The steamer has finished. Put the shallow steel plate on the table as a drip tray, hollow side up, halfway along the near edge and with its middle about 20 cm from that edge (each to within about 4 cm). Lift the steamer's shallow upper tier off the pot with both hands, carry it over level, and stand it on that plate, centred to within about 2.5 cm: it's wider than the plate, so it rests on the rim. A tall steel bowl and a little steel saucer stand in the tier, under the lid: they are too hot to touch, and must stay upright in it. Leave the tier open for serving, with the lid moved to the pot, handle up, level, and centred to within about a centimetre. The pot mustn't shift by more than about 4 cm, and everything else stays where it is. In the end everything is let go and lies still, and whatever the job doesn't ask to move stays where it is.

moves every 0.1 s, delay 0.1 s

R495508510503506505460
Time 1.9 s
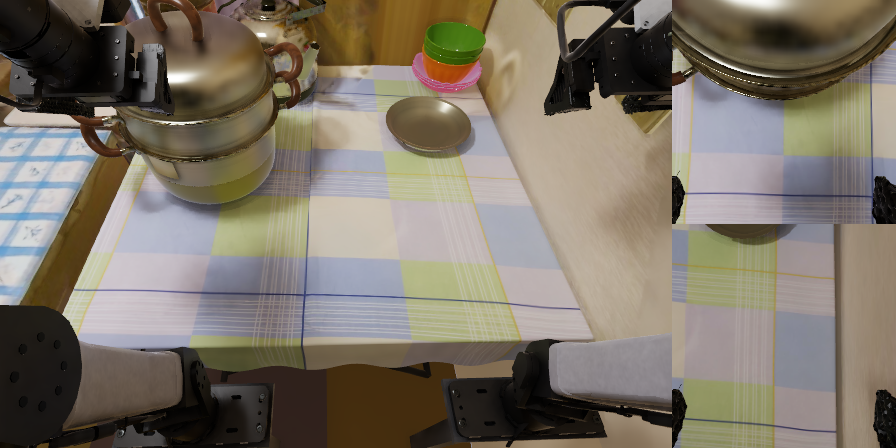C554 R574562340501588547600499501094 L437561337500587548600499502094

R491516519506512510460
R490526531509522515460
R488525540513528518475
R490526548516534520485
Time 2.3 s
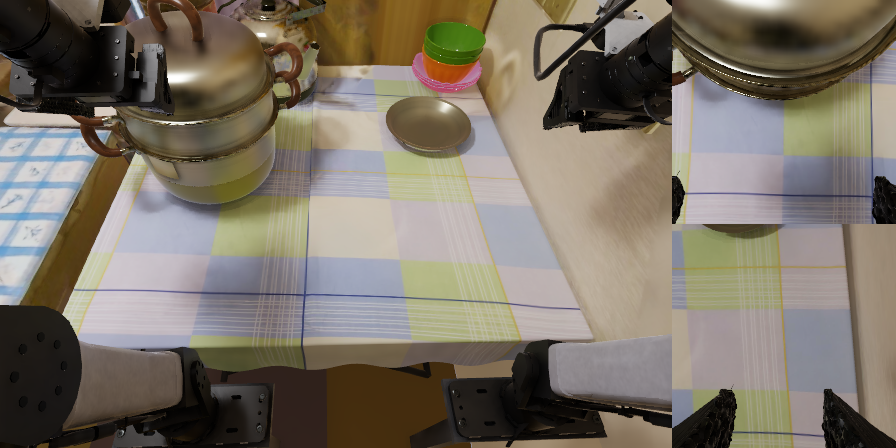C554 R572572344498589545599507490039 L437561337500587548600499502094

R493527554517537521500
R494528556517539521500
R493528559517539522500
R492530560517539522500
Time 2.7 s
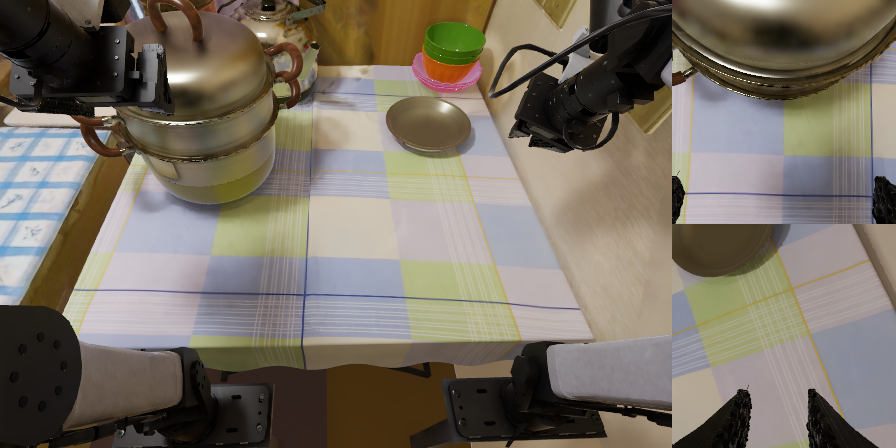C554 R568586355498586552588526460030 L437561337500587548600499502094

R493530559518540523500
R493529559519540523500
R494529559519540523500
R495529559518537521500
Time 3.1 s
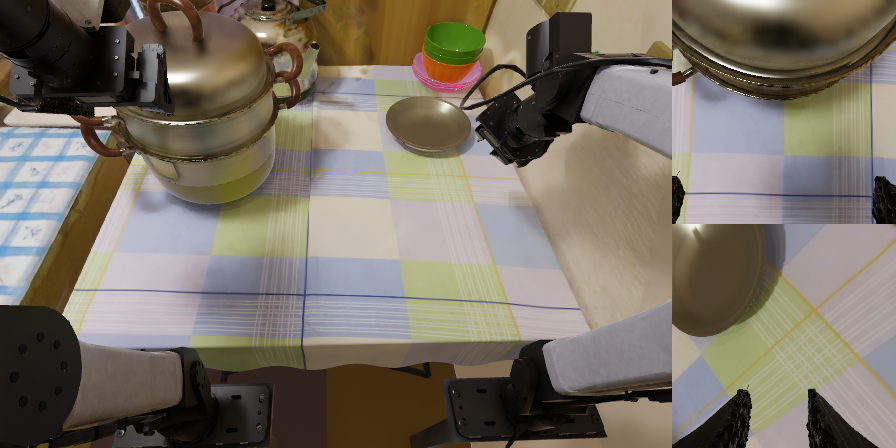C554 R564602369501581558562545436030 L437561337500587548600499502094

R496530557518534519500
R498525553517528516500
R498520549516522513500
R500511543514516509500
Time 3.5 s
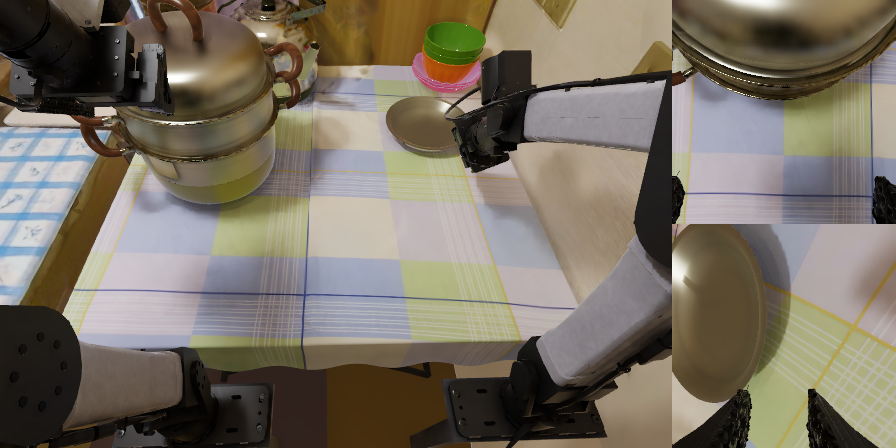C554 R562616383507577564533559426030 L437561337500587548600499502094

R500504539513511506500
R502493528511506503500
R503486519509503502500
R503483514507502501500
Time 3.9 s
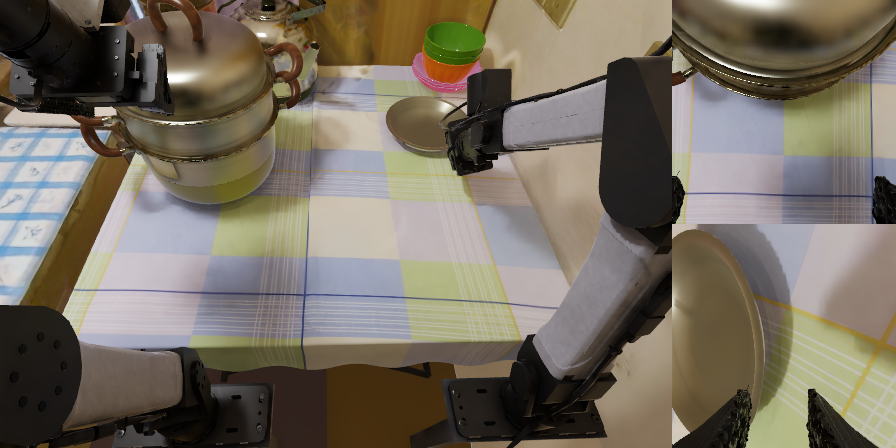C554 R562623389509574566523563426030 L437561337500587548600499502094

R502485512506502501500
R500485511506502501500
R500485511506502501500
R501485511506502501500
R501485511506502500500
R501485511506502500500
R501485511506502500500
R502485511506502500500
R502485511506502500500
R502486510505502500500
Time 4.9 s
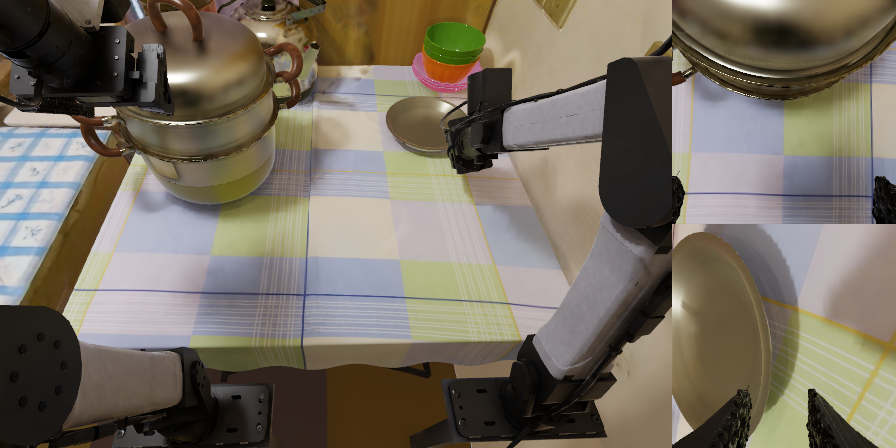C554 R562623389509573567523564427030 L437561337500587548600499502094

R502487510505502500500
R502487510505502500500
R502487509505502500500
R502487509505502500500
R502487509505502500500
R502488509504502500500
R502488509504501500500
R502488509504501500500
R501489508504501500500
R500489507504501500500
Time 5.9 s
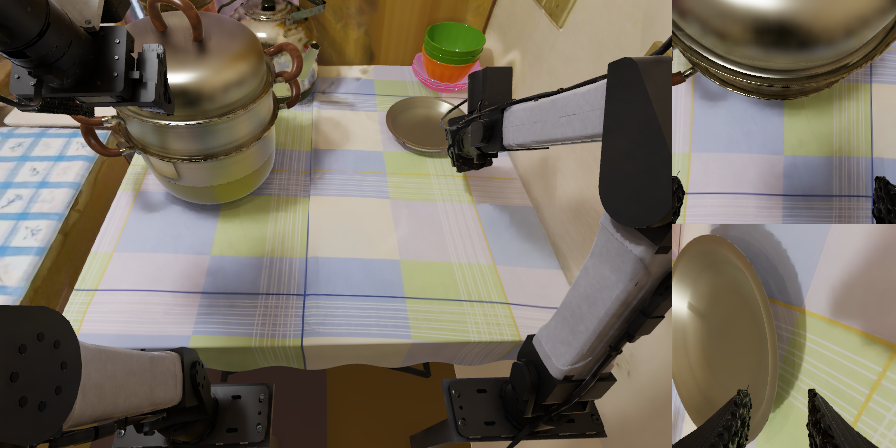C554 R562622390509573568523565428030 L437561337500587548600499502094

R500489508504501500500
R501489508504501500500
R502489508504501500500
R501489508504501500500
R501489508504501500500
R501489508504501500500
R501489508504501500500
R501489508504501500500
R500502512504501501500
R500517515505501501500
R497522523505501501500
R494523528505501501500
R492516528505501501500
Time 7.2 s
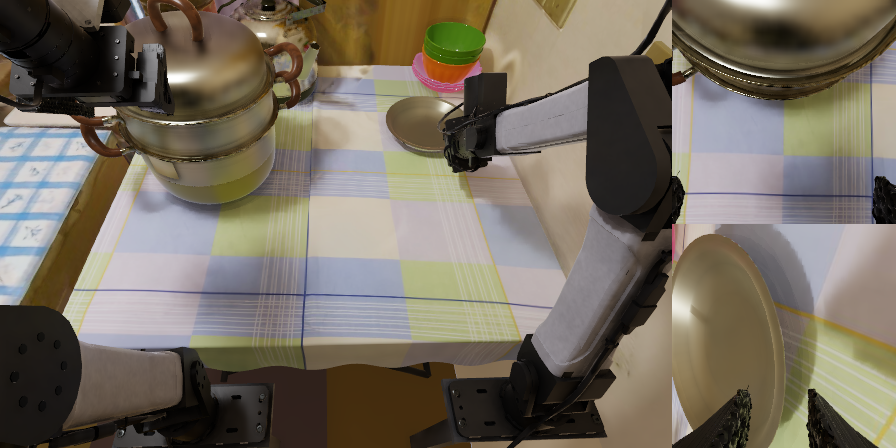C554 R562626394509570571522568430030 L437561337500587548600499502094

R491508528506501501500
R491506521504501500500
R492509516
R498510506
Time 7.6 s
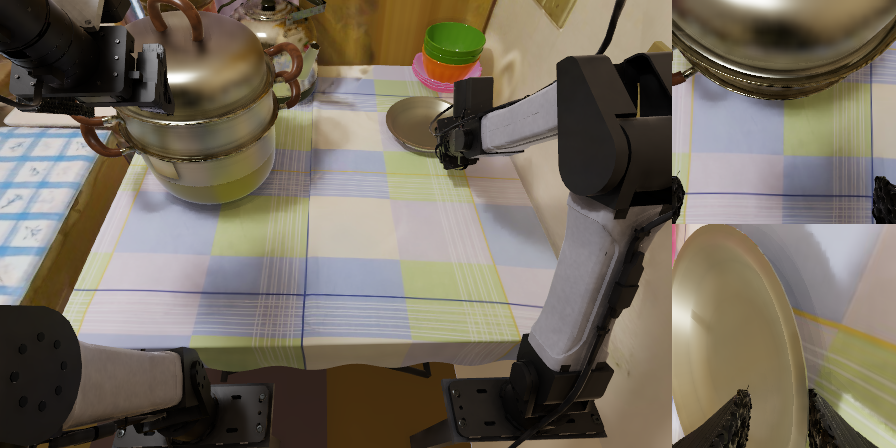C554 R561629402509568573521571432030 L437561337500587548600499502094

R503509499498500499500
R503507497
R502507496
R500507496
R501507496
R501507496
R501507496
R500507496
R500507496
R500507496
R501507496
R501507496
R500507497
R500507497
R500512495498500500470
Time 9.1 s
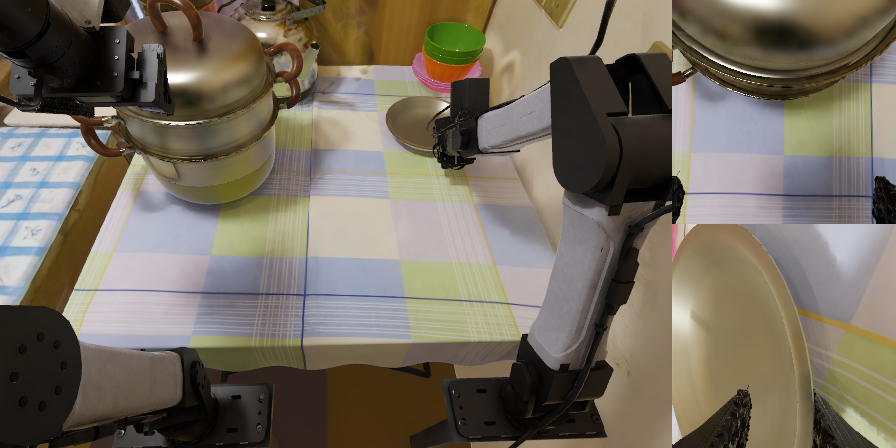C554 R560630403509567573521571433030 L437561337500587548600499502094

R501517494498500500470
R500516494498500500489
R500510497499500500494
R500509497499500500494
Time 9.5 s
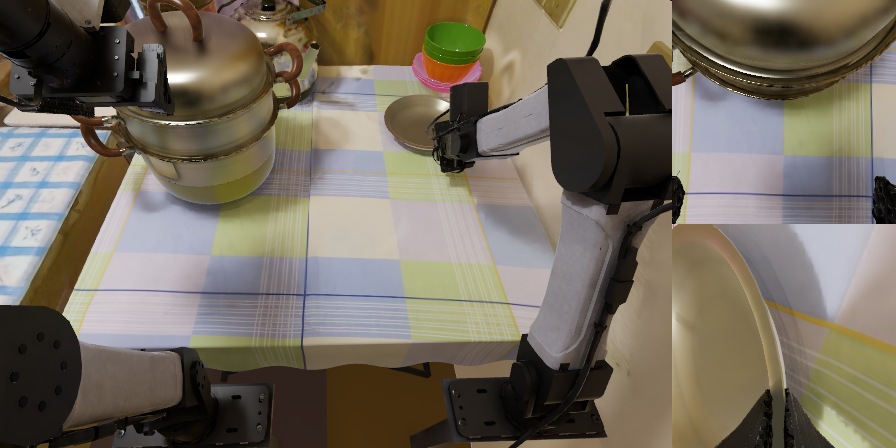C554 R560632402509568573521570432007 L437561337500587548600499502094

R500509497499500500494
R500485502501500500494
R499461507504499500494
R494452498502495500494
R488444489501490500494
R474443474505479500494
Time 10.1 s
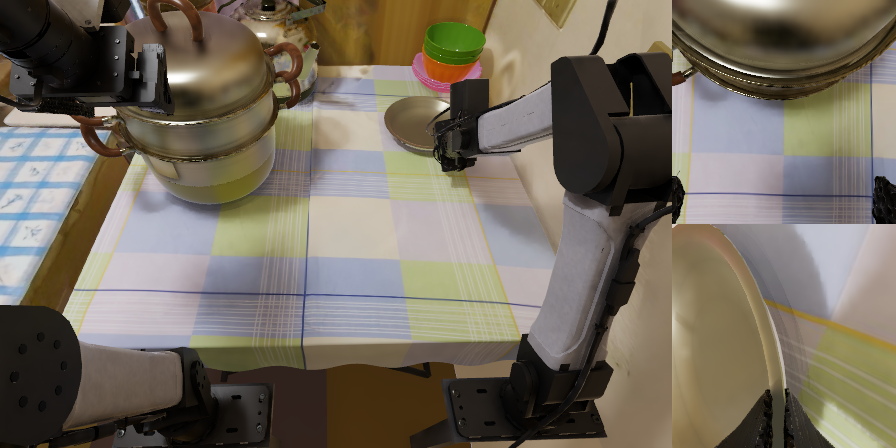C554 R560630400509571570522568430007 L437561337500587548600499502094

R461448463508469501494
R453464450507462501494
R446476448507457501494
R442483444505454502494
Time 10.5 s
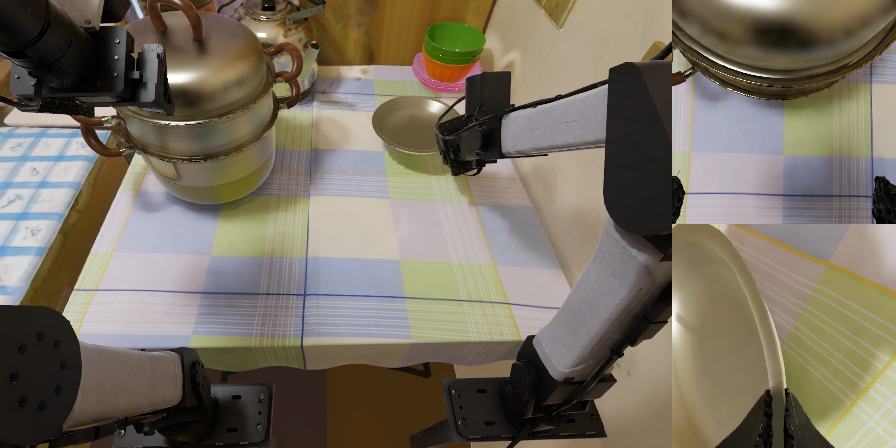C554 R554622386492571570538567436007 L437561337500587548600499502094

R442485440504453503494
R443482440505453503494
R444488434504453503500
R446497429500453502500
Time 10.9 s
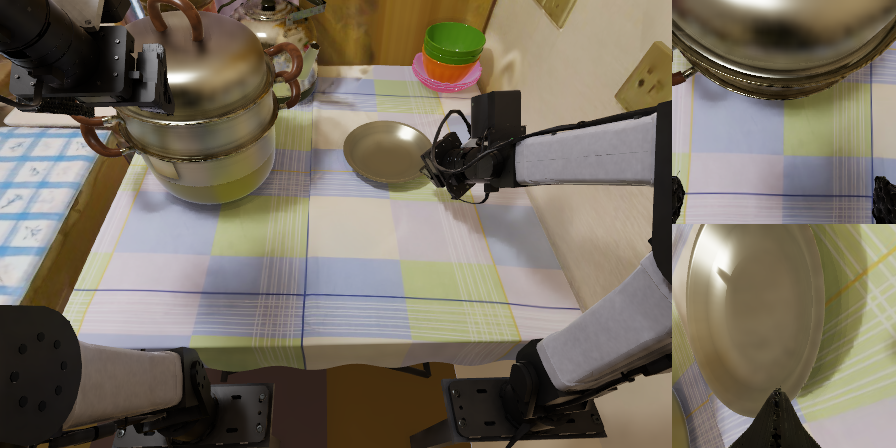C554 R539619370464569563560569459000 L437561337500587548600499502094

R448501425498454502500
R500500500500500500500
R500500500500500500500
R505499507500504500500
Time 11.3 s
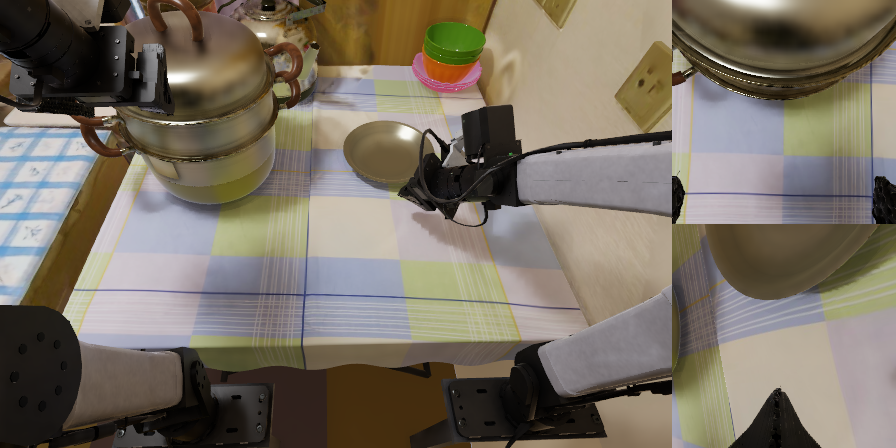C554 R530621357448570550570568477000 L437561337500587548600499502094

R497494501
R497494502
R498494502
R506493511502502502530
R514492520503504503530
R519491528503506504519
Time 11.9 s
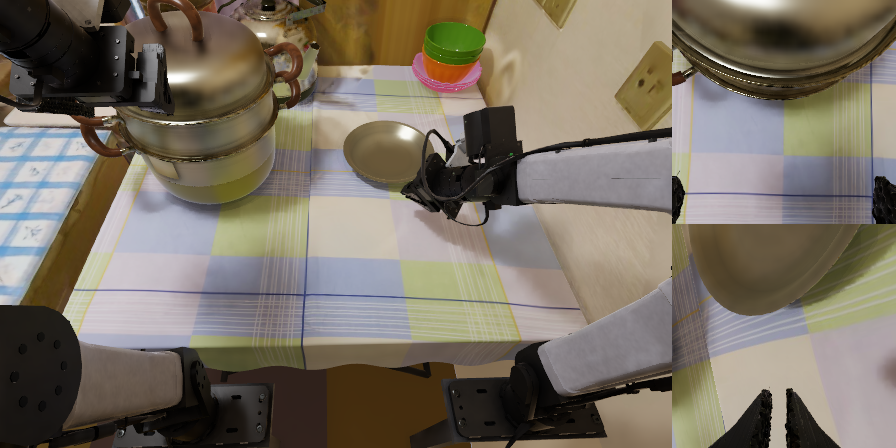C554 R532622359451571551569567474020 L437561337500587548600499502094

R522489533504507505500
R524487535505507505500
R526488535504508506500
R529490538503510506500
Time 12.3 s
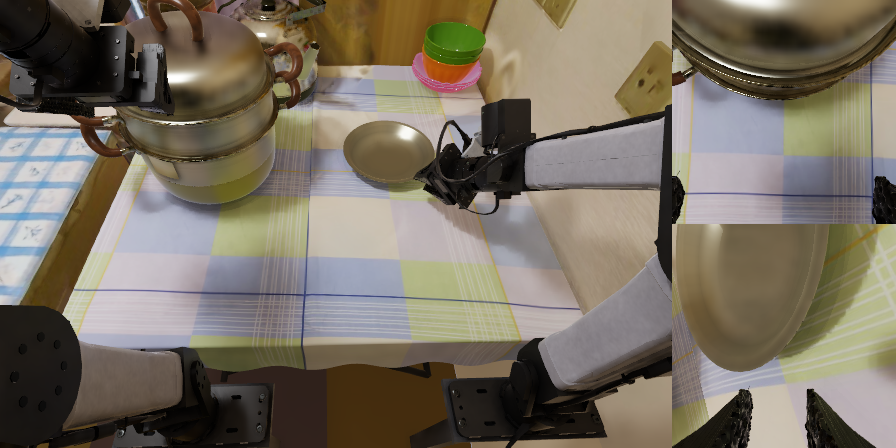C554 R540622366455570555567567468029 L437561337500587548600499502094

R530492539503511505500
R519499539503510504500
R509505538503509503500
R493510532503505502500
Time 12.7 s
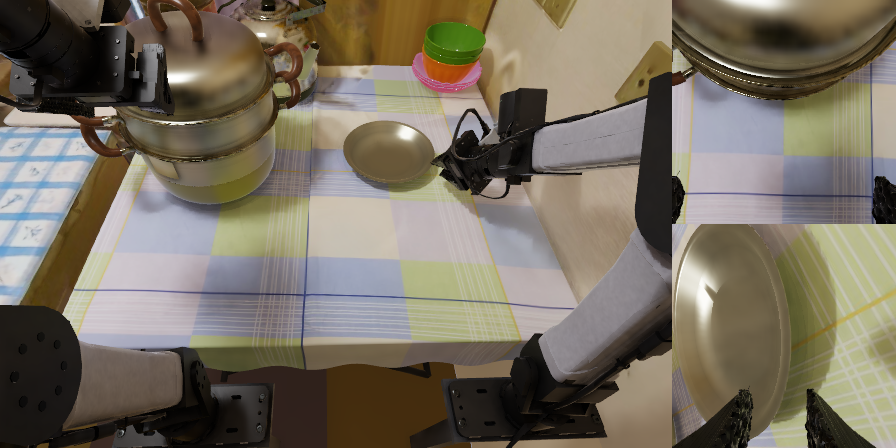C554 R550624377462569561560569460029 L437561337500587548600499502094

R483511527503503502500
R478506523504501502500
R479503521505500502500
R486499520505501502500
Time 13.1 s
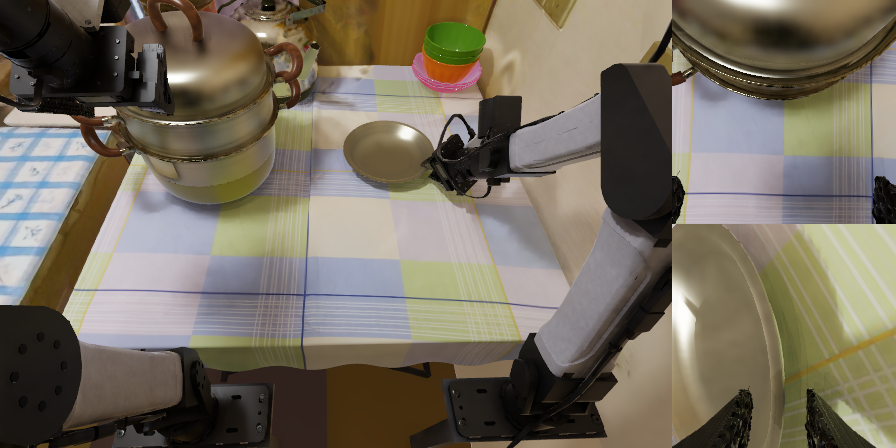C554 R546631383463570561560568458029 L437561337500587548600499502094

R489498518505501502500
R493496511503501502500
R497494505502500502500
R498493503
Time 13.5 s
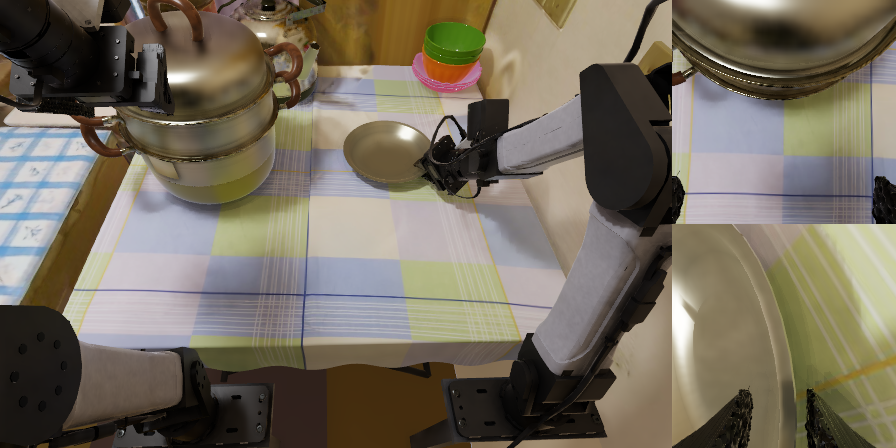C554 R544633385463569562559569458029 L437561337500587548600499502094

R498493504
R498494504
R498493504
R498494504
R497493504
R498493504
R498493504
R498494504
R498493504
R498493504
R498493504
R498493504
R498493504502500502471
R498494504502500502471
R498494504502500502489
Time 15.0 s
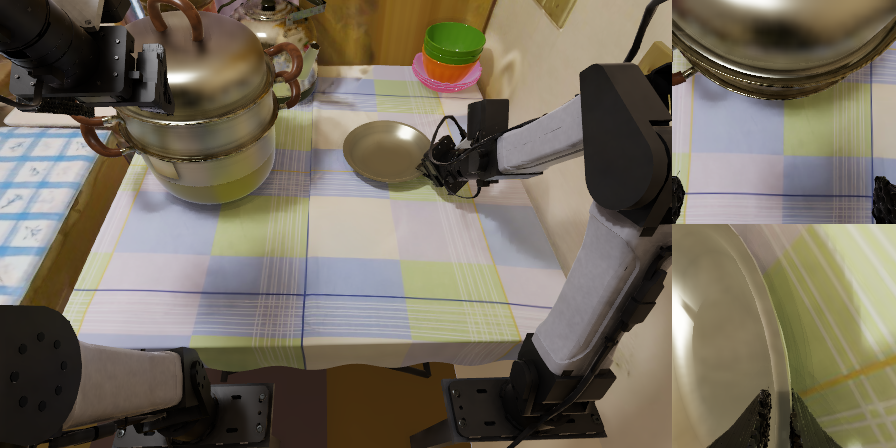C554 R544633385463569562559569458010 L437561337500587548600499502094

R497494504502499502493
R497494504502499502493
R497494503502499502493
R497494503
R497494503
R497494503
R497494503
R496479507504499502493
R496465510506499502493
R492452505506496502493
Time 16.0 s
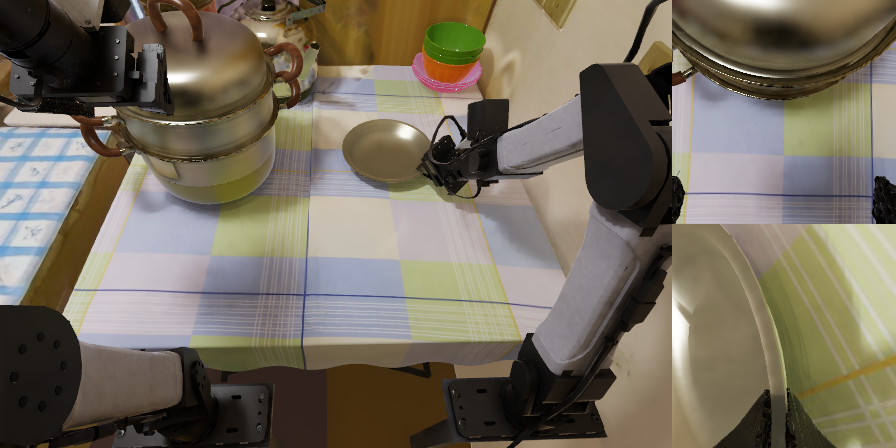C554 R544632385463569562559569458008 L437561337500587548600499502094

R489441499506493502493
R478447475504486502493
R470461454501480502493
R462481437499474501493
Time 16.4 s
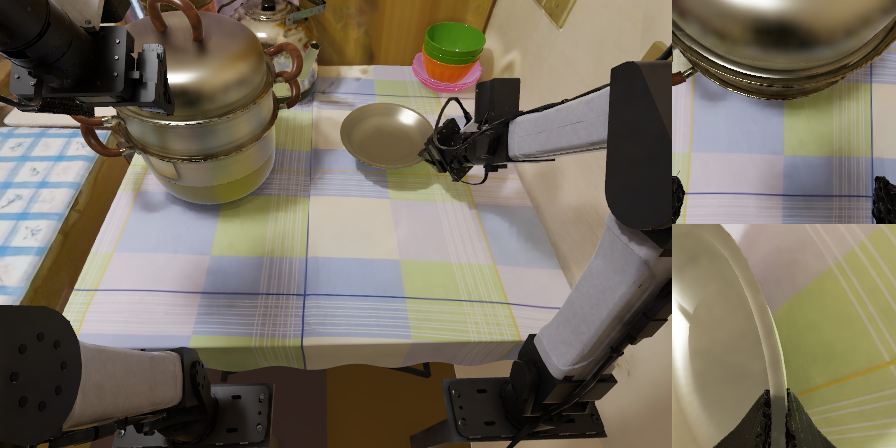C554 R543622385461567563559571462008 L437561337500587548600499502094

R458499426497470500493
R458507423496469499493
R460504425498469500493
R461498428500469501493
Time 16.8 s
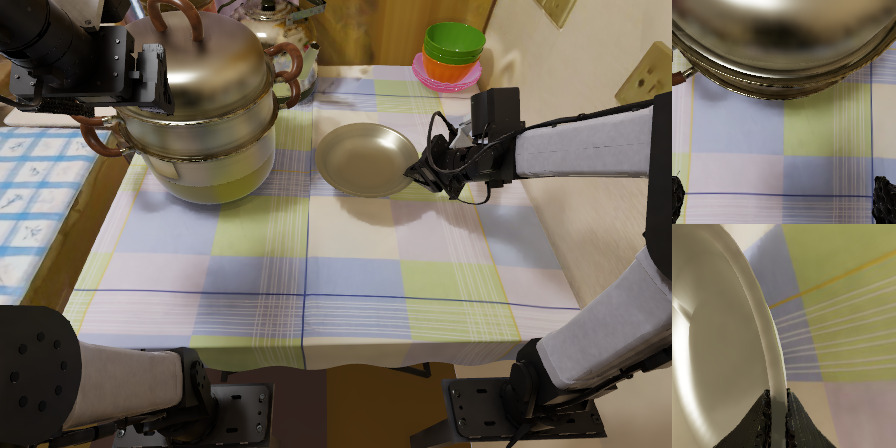C554 R532620365446568549568570478008 L437561337500587548600499502094

R462495429501469501493
R465504438503471502493
R468514446503474502493
R479527461501481502493
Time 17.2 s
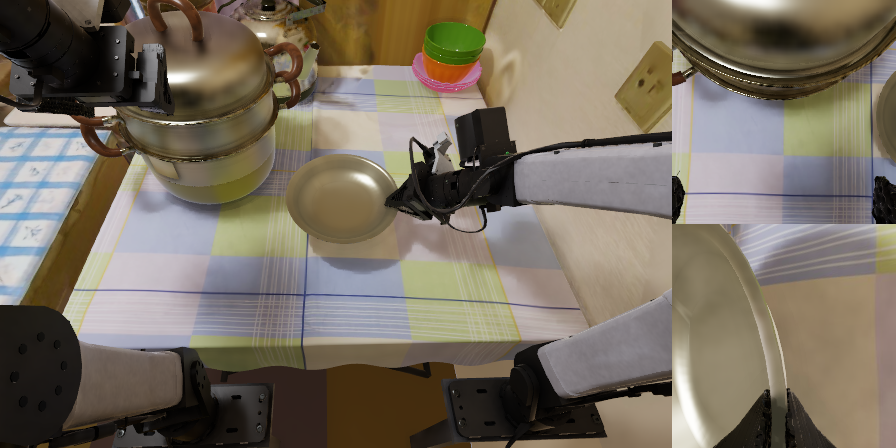C554 R521621347435568534572570497008 L437561337500587548600499502094

R486532476501487502493
R491525490502492503493
R493520494502494503493
R496507498503497502493
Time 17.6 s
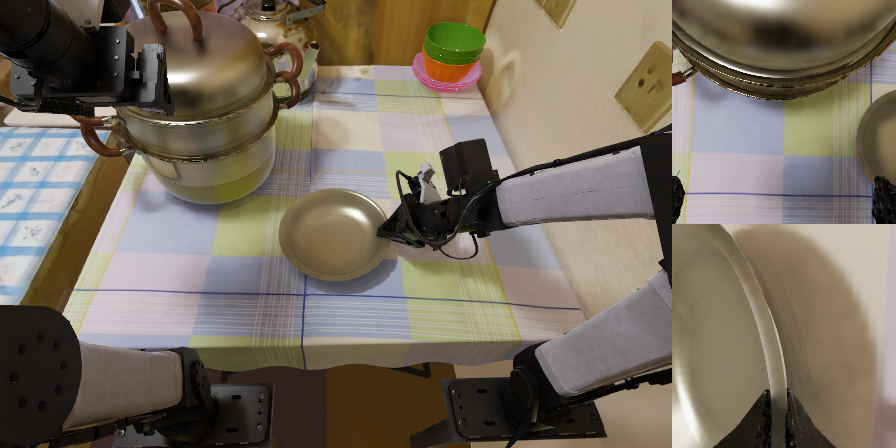C554 R518631340433570526573569502008 L437561337500587548600499502094

R499500500502499501493
R500499498
R500500496
R499500496
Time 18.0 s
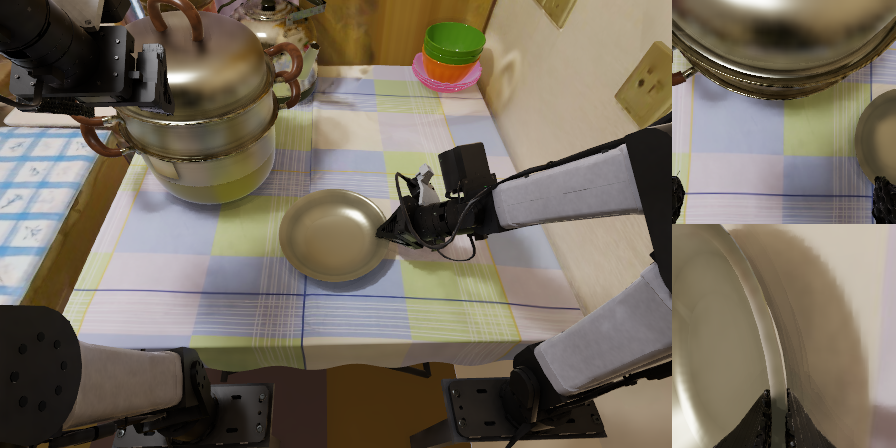C554 R518632341433569527572569503008 L437561337500587548600499502094

R499500496
R499500496
R500500496
R499500496
R499500496
R499500496
R500500496
R500500496
R499500496
R499500496
R499502497501499501540 L500500500500500500460
R499504497501499501540 L500500500500500500460
R510490498501499502530 L500500500500500500475
R521478496 L500500500500500500495
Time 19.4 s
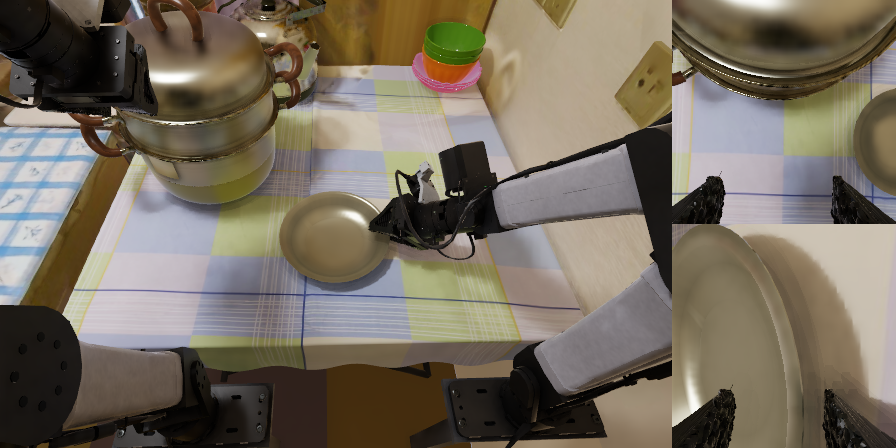C554 R518631342433568529572569505046 L437561337500587548600499502055

R527465499501498500500
R526454503503496498500
R504451511506495494500
R486455515506496490500
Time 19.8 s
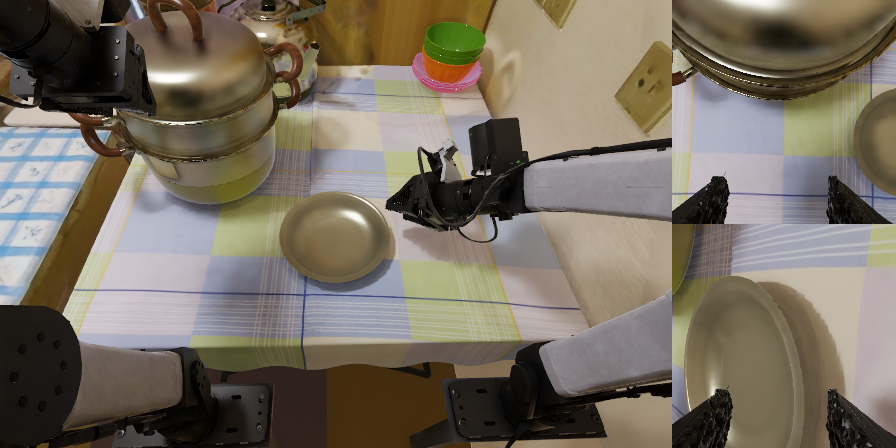C554 R526619348433565535572569509049 L437561337500587548600499502051

R474461522507496488500 L490501507502498500500
R473465529508498486500 L481502513503496501500
R478465536511500485500 L471503518505494501500
R481468539512501483500 L468503521506493500500
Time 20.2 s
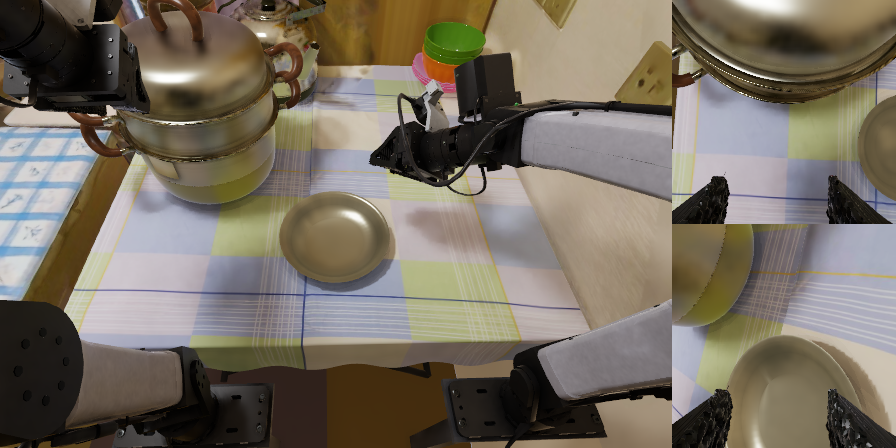C554 R516600359435563542575561525049 L434561338498587550600499505051

R481468539513501483500 L463502523507492501500
R481465541514501483500 L460501525508492501500
R481464542514501483500 L455499528510490501500
R481465542514502482500 L451496530512488500500
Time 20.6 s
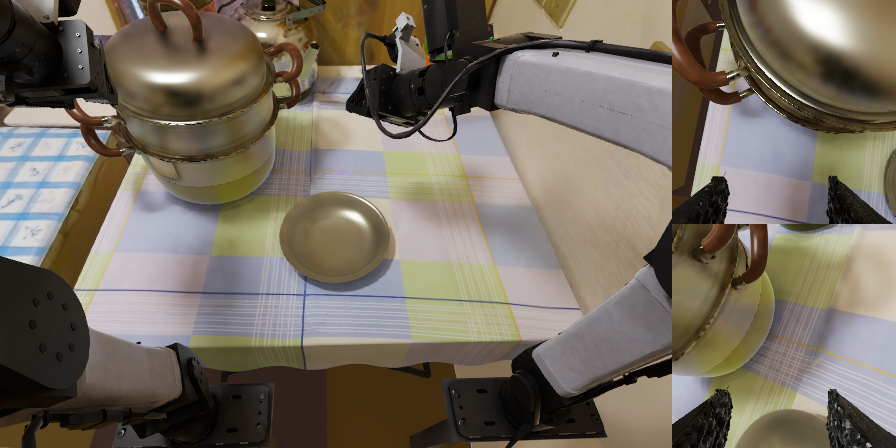C554 R506583374440559554580548536049 L421562343490584553598501518051

R479467543515502482500 L450498530512486501500
R477470544515502482500 L450500530512485502500
R474482544513502483500 L456502530513485503500
R471493544512502483500 L458505529512483503500
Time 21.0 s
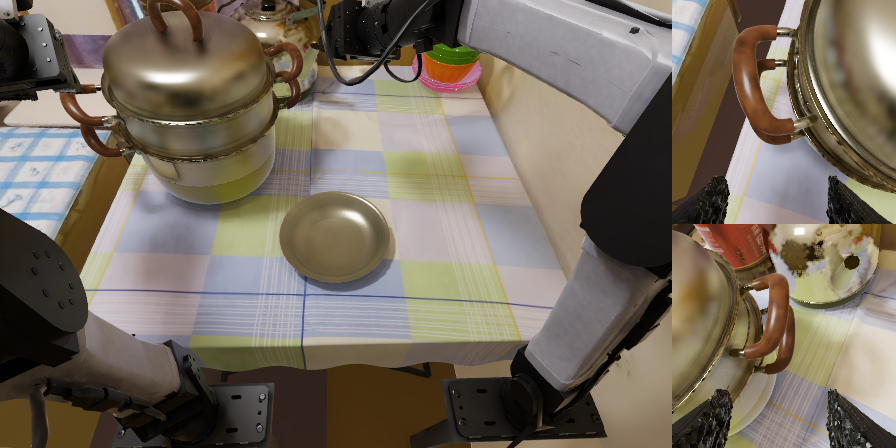C554 R496566390445552566584531546049 L407563351481579558595501531051

R472509538508502484500 L467508529511484503500
R473519533506502485500 L473509529511485503500
R480524525503502487500 L482509526510487503500
R484524520502503489500 L488508525510489503500
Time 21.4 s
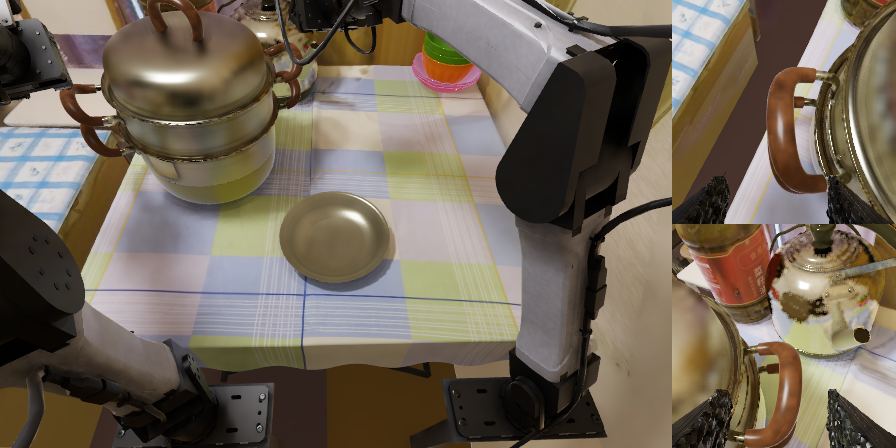C554 R484562403449547572585517549049 L399567357472574561590499543051

R495516513501503493500 L492499517509493503500
R503509508500503496500 L493491509507495503500
R507506504500503497500 L493489504506496502500
R506505503500503497500 L495491502504497502500
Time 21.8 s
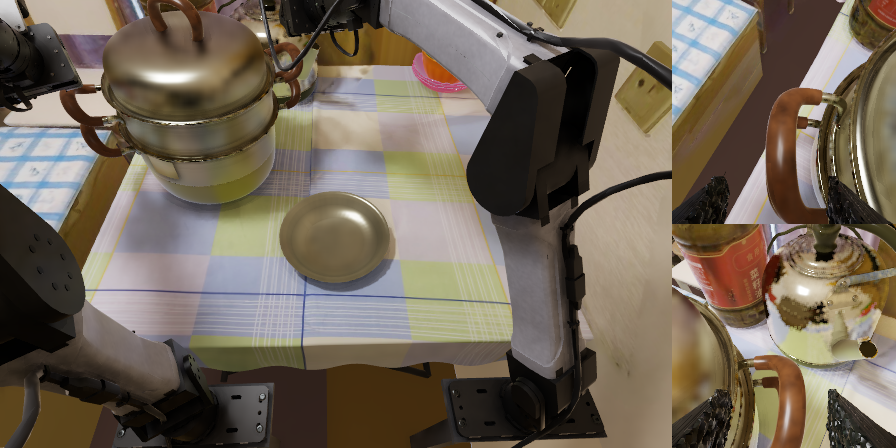C554 R480565406451547573586514549049 L398569361468571563588499547051

R504505502500502497500 L495491502504497502500
R504506502500502497500 L496491502504498502500
R505506502500502497500 L496491502504498502500
R504506502500502497500 L496492502504498502500
R504505502500502497500 L497492502504498502500
R504506502500502497500 L497492502504498501500
R505505502500502497500 L497493502503498501500
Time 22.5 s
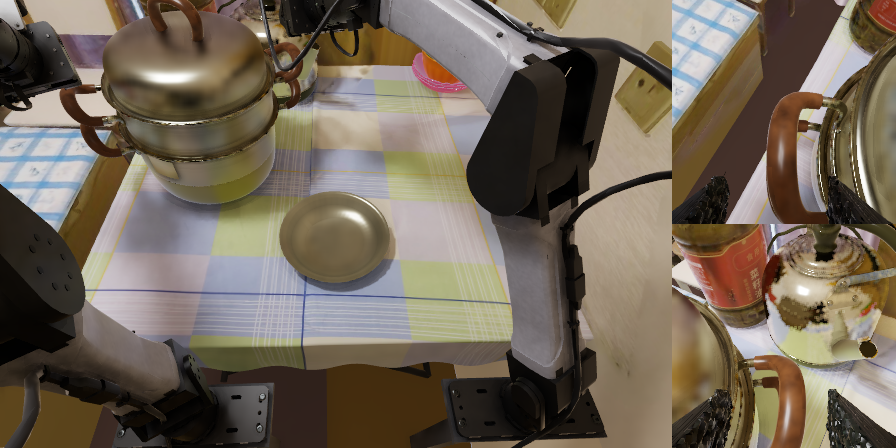C554 R480565406451547573586514549049 L397568362467570563588499547051

R504505502500502497500 L497493501503498501500
R504506502500502497500 L497493502503498501500
R504505502500502497500 L497492501503498501500
R504505502500502497500 L497493502503498501500
R504506502500502497500 L497493502503498501500
R504505502500502497500 L497493502503498501500
R504506502500502497500 L497493501503498501500
R501520506499504496500 L495507508503499501500
R498534511499505495500 L493521514502500501500
R495542513499505495500 L492530518501501501500
R491548513499505496500 L492532519
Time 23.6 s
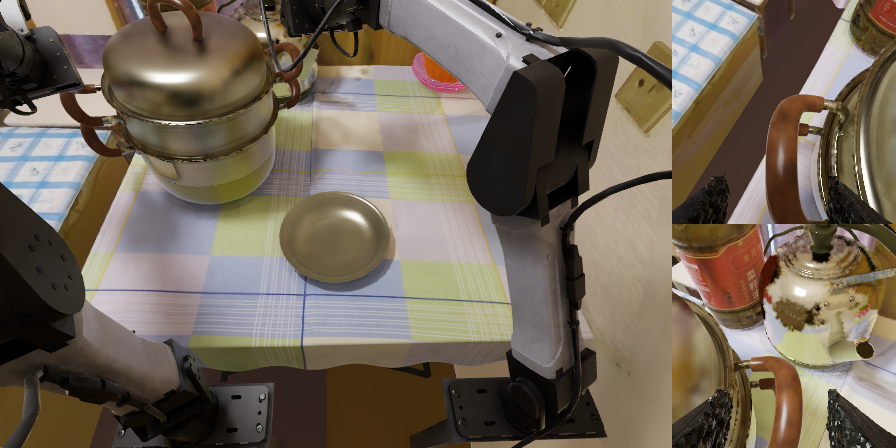C554 R481566407452547574587513548049 L397571363467570564588498547051

R488548512498504496500 L492527519
R488542512499503497500 L493522518502501502500
R490532513500503499500 L494516516503501502500
R493526513501503500500 L494514514502501502500
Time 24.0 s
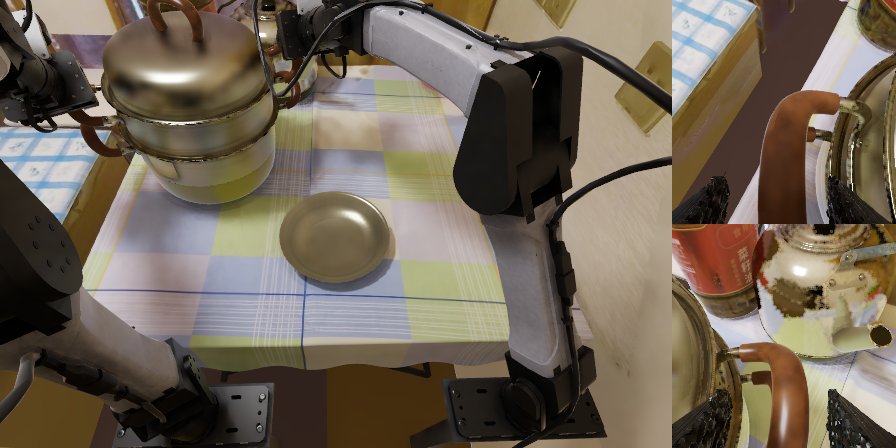C554 R477576410454549574587512547049 L395580367468570563588498547051

R494521512501504500500 L496505508502500502500
R494520511501503499500 L496497504502499502500
R498516507 L498497502
R501509504499501499500 L498497501
